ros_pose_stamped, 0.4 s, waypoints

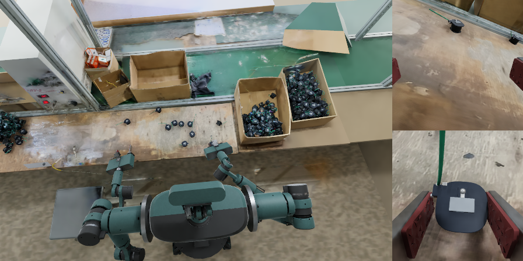R 400 -129 25, 66 14 -74, 20 -98 -1, 38. L 400 413 77, 93 -1 -37, 12 -94 31, 86. Camera -18 -1 1257, 39 -2 -92, -9 -100 -1
right_pose: {position: {x: 0.4000, y: -0.1288, z: 0.0246}, orientation: {x: -0.928, y: -0.093, z: -0.358, w: 0.042}}
right_gripper: {position: 0.0382}
left_pose: {position: {x: 0.4000, y: 0.4132, z: 0.0774}, orientation: {x: 0.816, y: 0.138, z: 0.552, w: 0.097}}
left_gripper: {position: 0.0860}

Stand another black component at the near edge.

right_pose: {position: {x: 0.4000, y: -0.1288, z: 0.0246}, orientation: {x: -0.928, y: -0.095, z: -0.358, w: 0.040}}
right_gripper: {position: 0.0576}
left_pose: {position: {x: 0.4001, y: 0.4138, z: 0.0780}, orientation: {x: 0.816, y: 0.138, z: 0.553, w: 0.097}}
